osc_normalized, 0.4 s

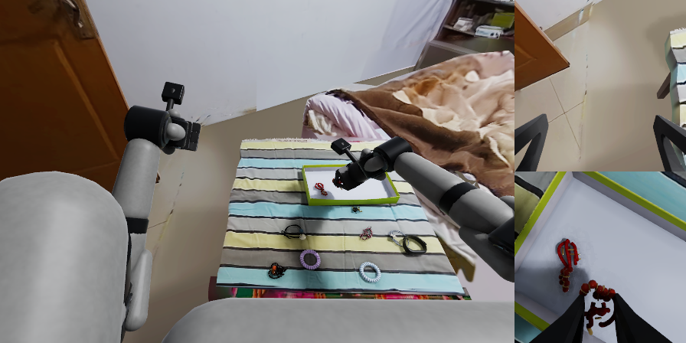R 597 -202 60, 39 25 -88, 54 -84 0, 24. L 596 274 244, 75 12 -65, -2 -98 -21, 89. Base. Camera 66 59 659, 69 0 -72, 1 -100 1

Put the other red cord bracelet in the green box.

[0.044, -0.042, -0.132, 0.004, -0.024, -0.041, 0.56, 0.000, 0.000, 0.000, 0.000, 0.000, 0.000, -0.98, 0.000, 0.000, 0.000]
